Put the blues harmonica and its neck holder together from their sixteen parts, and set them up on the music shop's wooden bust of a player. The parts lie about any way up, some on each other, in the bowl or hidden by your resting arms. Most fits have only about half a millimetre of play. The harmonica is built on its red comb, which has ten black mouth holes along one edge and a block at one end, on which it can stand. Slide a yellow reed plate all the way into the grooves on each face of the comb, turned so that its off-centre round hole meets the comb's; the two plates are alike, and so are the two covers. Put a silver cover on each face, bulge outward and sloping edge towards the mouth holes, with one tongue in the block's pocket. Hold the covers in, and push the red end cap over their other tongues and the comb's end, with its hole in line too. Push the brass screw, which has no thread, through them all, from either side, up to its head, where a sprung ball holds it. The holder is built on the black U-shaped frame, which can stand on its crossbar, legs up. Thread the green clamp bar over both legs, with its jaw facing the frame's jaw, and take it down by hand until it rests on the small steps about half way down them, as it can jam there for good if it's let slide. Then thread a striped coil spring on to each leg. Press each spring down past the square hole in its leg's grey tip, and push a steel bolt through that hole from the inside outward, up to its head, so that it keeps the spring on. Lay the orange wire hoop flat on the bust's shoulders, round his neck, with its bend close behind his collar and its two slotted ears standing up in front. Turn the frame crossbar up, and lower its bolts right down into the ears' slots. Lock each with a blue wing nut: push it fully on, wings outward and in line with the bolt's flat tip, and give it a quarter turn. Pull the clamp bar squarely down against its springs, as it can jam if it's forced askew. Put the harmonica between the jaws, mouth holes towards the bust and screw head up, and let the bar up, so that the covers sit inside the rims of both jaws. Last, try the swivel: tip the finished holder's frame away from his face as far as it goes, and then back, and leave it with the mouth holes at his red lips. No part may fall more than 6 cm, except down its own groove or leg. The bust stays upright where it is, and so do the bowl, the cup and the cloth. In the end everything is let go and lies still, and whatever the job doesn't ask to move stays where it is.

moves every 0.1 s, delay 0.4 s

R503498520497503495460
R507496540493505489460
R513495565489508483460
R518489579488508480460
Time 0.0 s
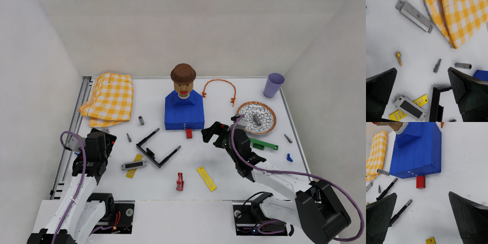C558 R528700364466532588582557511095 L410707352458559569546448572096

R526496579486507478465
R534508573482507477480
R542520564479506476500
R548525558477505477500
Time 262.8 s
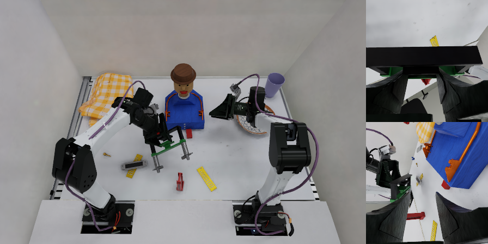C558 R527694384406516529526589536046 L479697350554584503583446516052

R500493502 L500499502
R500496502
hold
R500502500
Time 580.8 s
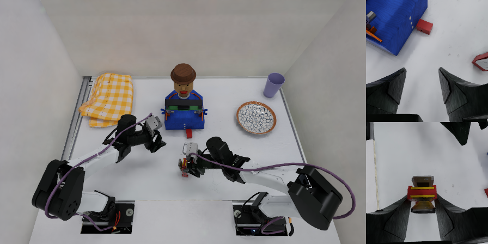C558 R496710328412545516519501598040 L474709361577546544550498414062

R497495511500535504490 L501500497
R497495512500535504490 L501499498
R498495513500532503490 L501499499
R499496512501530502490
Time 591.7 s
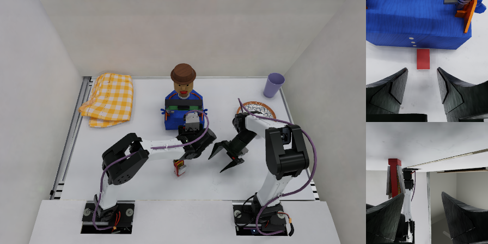C558 R531711329443571459559500419069 L503720372492550586600501509056

L500510510
L500510510
L500510510
L500510510
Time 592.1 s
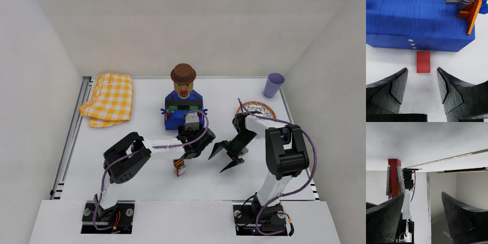C558 R531711329443571459559500419069 L503722374492550586600501509056

L500510510
L500507508
L501505506
L501502505
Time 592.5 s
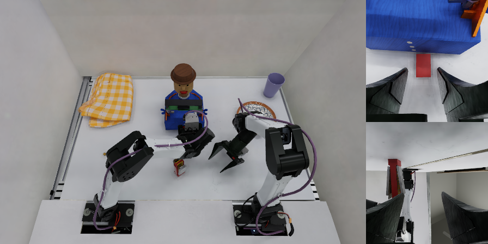C558 R531711329443571459559500419069 L503724376491550586600501509056

L501501504
L501502504
L501502504
L500502503
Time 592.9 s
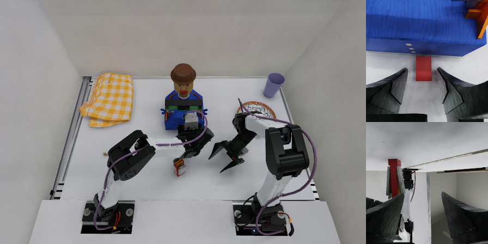C558 R531711329443571459559500419069 L503726377491549586600501509056

L500501502
hold
hold
hold
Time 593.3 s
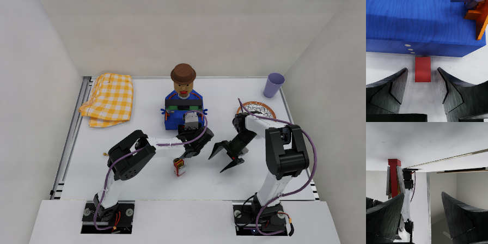C558 R531711329443571459559500419069 L503727378491549587600501509056

hold
L500499500500500500460
L500499500500500500460
L500500500500500500460
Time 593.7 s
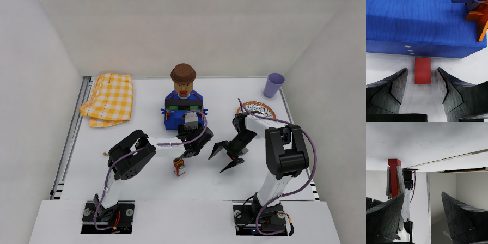C558 R531711329443571459559500419069 L503727378492549587600500510056

L500500500500500500475
L500499500500500500474
L500499500500500500474
hold
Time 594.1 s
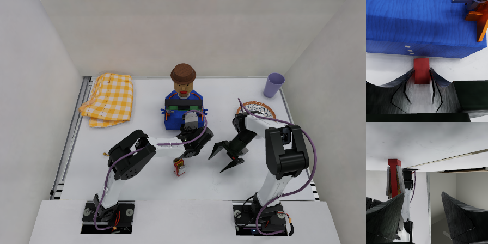C558 R531711329443571459559500419069 L503727378492549587600500510027

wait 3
L502491490
L504483480500501500490
L504466474500502500490
L503450470500504499490
L499433471501506496490
L494425474501508494490
L490432470499514495490
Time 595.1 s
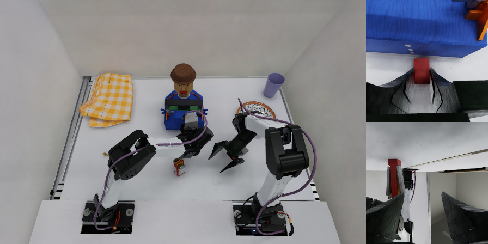C558 R531711329443571459559500419069 L503727377492550586600501509027

L491443465497519497490
L492457458496526500490
L496464454496531502490
L497470452497535503490
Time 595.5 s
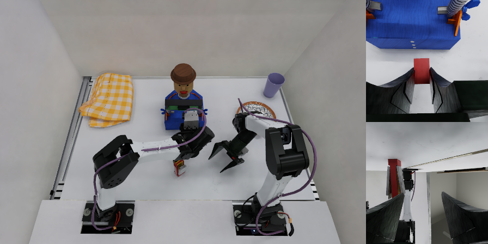C558 R531711329443571459559500419069 L503709370499549587600497503027

L498471451499537502490
R484498506 L498476449501538502490
R468496512501500499500 L497481448502538502490
R448491517 L496488448503536503490
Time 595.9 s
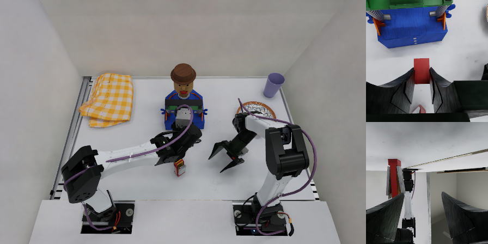C558 R531711329443571459559500419069 L499695360519551584598494482027

R433488524 L495494449504534503490
R430487523500504502500 L493501451503530503490
R432487518497505503500 L491507454503527503490
R445493511496506504500 L491509460502523502490
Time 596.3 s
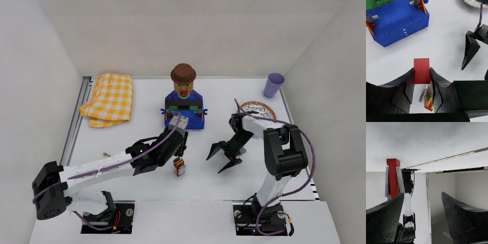C558 R527711328445572457561499421069 L496688346544551574587495451027

R456499506497506504500 L492510464502521502490
R471501505497505504500 L496506475501515501490
R481501507498504503500 L501502484501510500490
R488501507498503503500 L504499491501506500490
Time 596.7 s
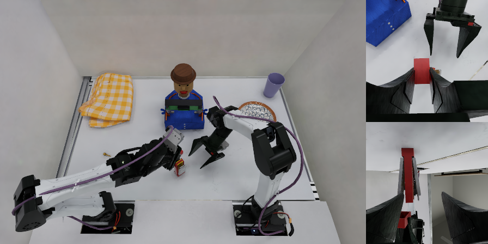C558 R508708332447574457563500423069 L491688333561551561571499430027

R491501507498502503500 L504499493500505499490
R492500506499502503500 L504499494500504499490
R492500506499501503500 L503499494500503499490
R493499505499501503500 L503498495
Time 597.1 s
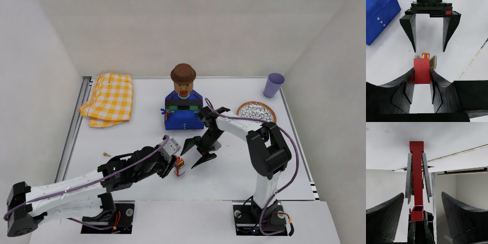C558 R501708332446573458561500421069 L489690327567551554562501422027

R494498504 L502498497
R496496503 L501497499
R497496502 L500498500
R499498501
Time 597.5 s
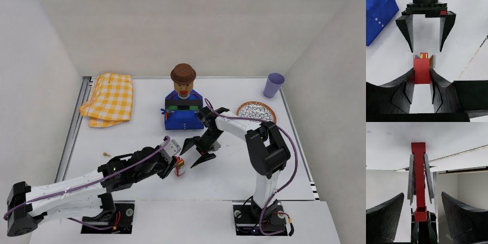C558 R500709332445572458560499420069 L489691326568551553561501420027

hold
hold
hold
R500504497500501500500
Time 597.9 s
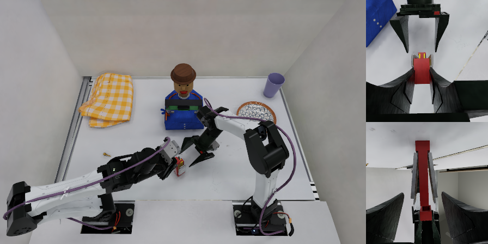C558 R499708334443571458559500419069 L489690326569551552560501420027

R499508495500502500500
R497510493
R498511491
R498508492
R499507493
R499508493
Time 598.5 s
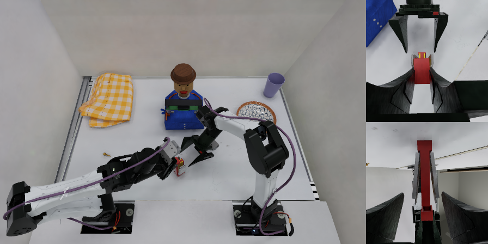C558 R498709334442571459559501419069 L489690326569551552560501420027

R499509491
R499509491
R499509491
R499509492
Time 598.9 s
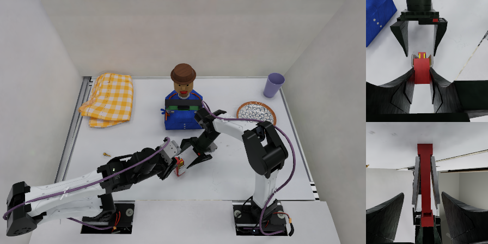C558 R497711333442571459558501419069 L489690326569551552560501420027

R500510492
R500510491
R500511491
R500511491
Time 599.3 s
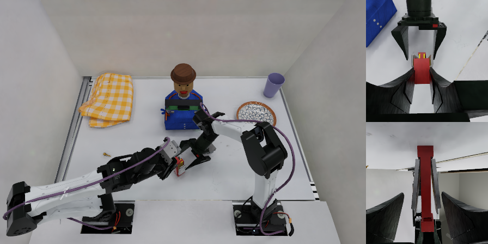C558 R495712332442571460558501419069 L489690326569551552560501420027

R499511491
R501510492
R502509493
R504509494
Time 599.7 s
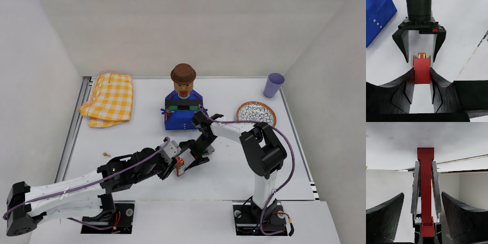C558 R494713331442571460558502419069 L489690326569551552560501420027

R505508494
R505508494
R505508494498500498500
R505507495
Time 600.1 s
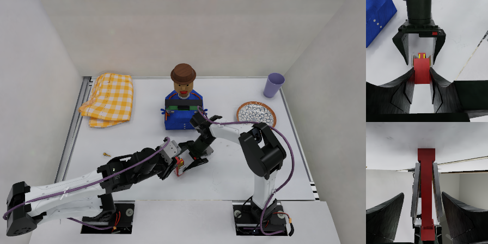C558 R493714330441571460558502419069 L489690326569551552560501420027

R503504497
R501502499
hold
hold
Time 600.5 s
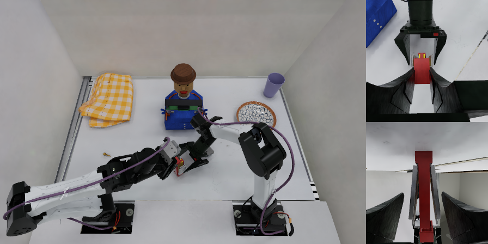C558 R493715329442571460558501419069 L489690326569551552560501420027

hold
R500501500500500500460
R500501500500500500460
R500501500500500500463
R501501500500500500489
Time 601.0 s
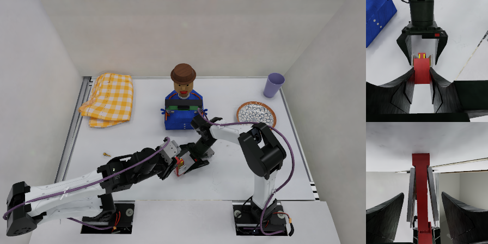C558 R494716329442571459558500419069 L489690326569551552560501420027

R501501500500500500490
R501501500500500500490
hold
hold
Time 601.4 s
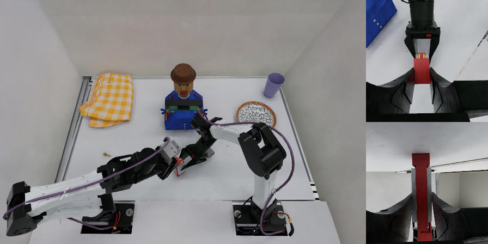C558 R494716329442571459558500419031 L489690326569551552560501420027

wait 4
L506497506503501497490
L511495510506502494490
L512494511507502494490
L509498510506502496490
L506500511505501497490
L503503510504500498490
L502505509503500499490
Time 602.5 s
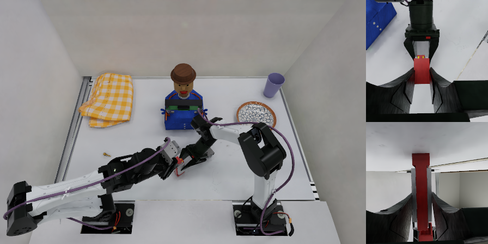C558 R493716329442570459558501419031 L491691326571548552559501419027

L502504507
L502503507
L501504506
L500505505
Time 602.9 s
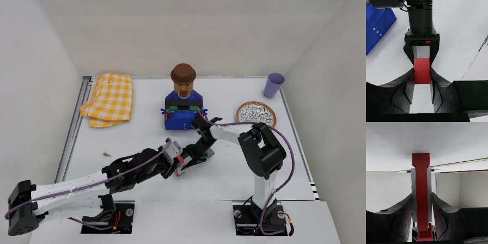C558 R493716329442570459558501418031 L493692328572545552558503418027

L499503505
L499500505
L500498505
L500498505
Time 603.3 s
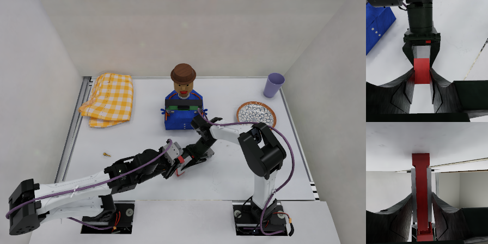C558 R493716329442570459558501418031 L493694328573544552557503418027

L499498504
L499499504
L499499504
L500499502
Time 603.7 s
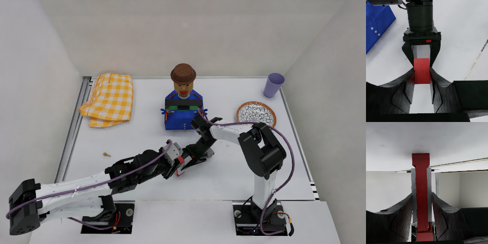C558 R493716329442570459558501418031 L493695328573544552557503418027

hold
hold
hold
L501502500499500501490
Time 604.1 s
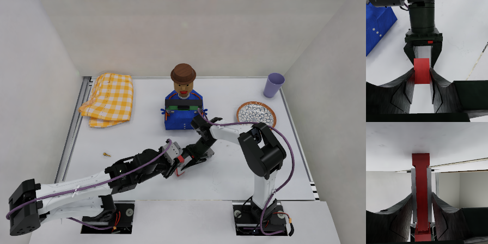C558 R493716329442570459558501418031 L493695329573543553558504418027

L501505500499500502490
L501507500498500503490
L501506500
L501505500
L500506500499499503490
L500506501499499503490
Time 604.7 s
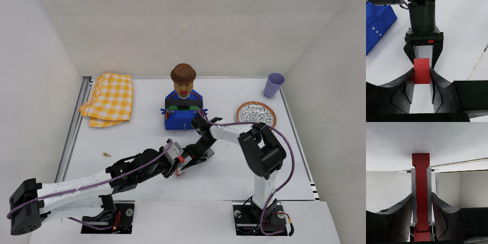C558 R493716329442570459558501418031 L493696330572544553557504418027

L500504501
L500502501
hold
hold
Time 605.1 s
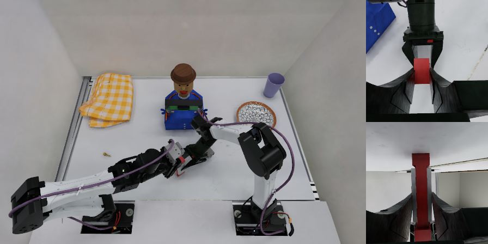C558 R493716329442570459558501418031 L494697330572546552557504418027

hold
hold
hold
hold
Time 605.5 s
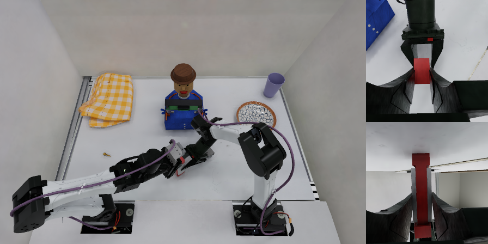C558 R493716329442570459558501418031 L494699330571547552557504418027

hold
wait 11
L500501501499500501490
L501503501497500502490
L499507500496500505490
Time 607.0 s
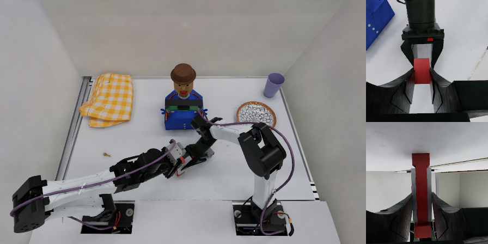C558 R493716329442570459558501418031 L494698330571548552557504418027

L497512498495500506490
L496511497496500505490
L494513496496500504490
L493515495495500505490
L491518494495500506490
L490520493494500507490
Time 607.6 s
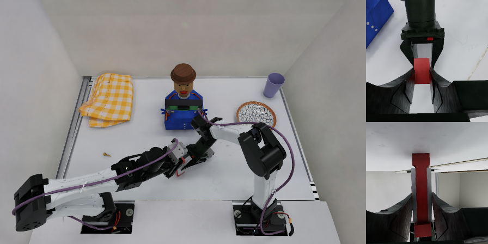C558 R493716329442570459558501418031 L494699330569551551557505418027

L489522493494500508490
L487524492493500509490
L487525492493500509490
L487524492493500509490
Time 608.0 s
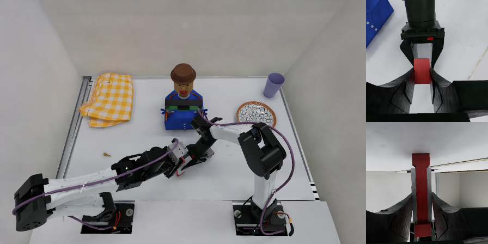C558 R493716329442570459558501418031 L494699330569552551557505418027

L487524492493500508490
L487524492493500508490
L487525492494500508490
L487525492494500508490
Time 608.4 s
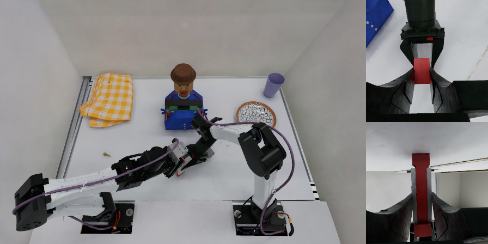C558 R493716329442570459558501418031 L494699330569552551557505418027

L487524492494500508490
L487524492494500508490
L488523492495501508490
L488522492495501508490
L488522492495501508490
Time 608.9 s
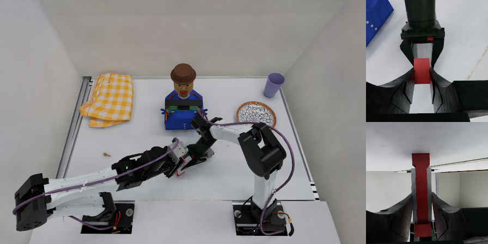C558 R493716329442570459558501418031 L494699330568552551557505418027

L493516495497501505490
L497510497499501502490
L500505499500501500490
L503500500501501498490
L502501500
L502501500
L502501500
L502501500
L502501500
L502501500
L502501500
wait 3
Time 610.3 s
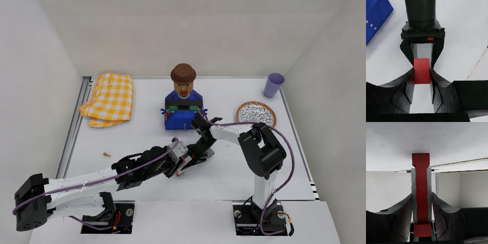C558 R493716329442570459558501418031 L494699330569552551558504418027

L501501500501501499522
L501500500501501499522
L501500500501501499521
L506491501502501497500
L510483503503501494500
L510483503503501494500
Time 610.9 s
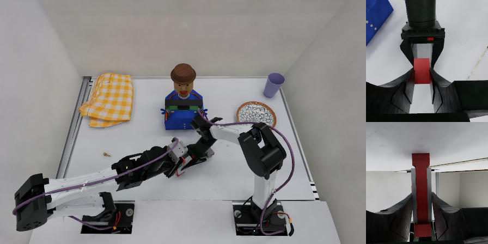C558 R493716329442570459558501418031 L493700330568553551558504418036

L510483503503501494500
L509484503503501494500
L507485502503500495500
L506487502502500496500
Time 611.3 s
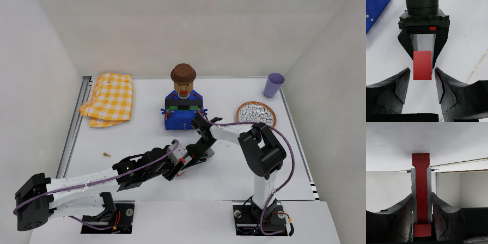C558 R493716329442570459558501418031 L492703329566557550558504419048

L504489502502500497500
L503492501
L501496500
hold
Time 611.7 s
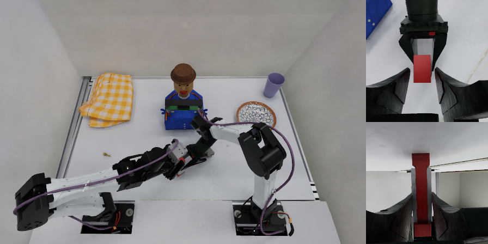C558 R493716329442570459558501418031 L493702330567554551558504419048

hold
L499502499
L499502499
L499502499
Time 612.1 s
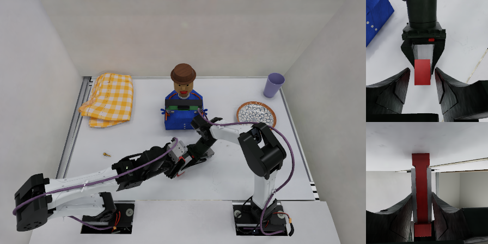C558 R493716329442570459558501418031 L494699330569551551558503419048

L499502499
L499502499
L499502499
L499502499
L499502499
L499502499
L499502500
L499502500
L499502500
L490495492
L482489485
L471480489497496502500
L462477498493490504500
L450487525484475509500
L442494547476462511500
L430515556469453511500
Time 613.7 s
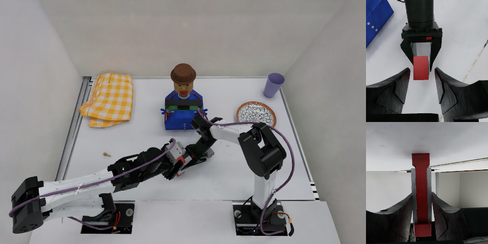C558 R493716329442570459558501418031 L492695328571549550557503418048

L424534552464450509500
L418549537462449505500
L417548528462447501500
L417542519465446496500
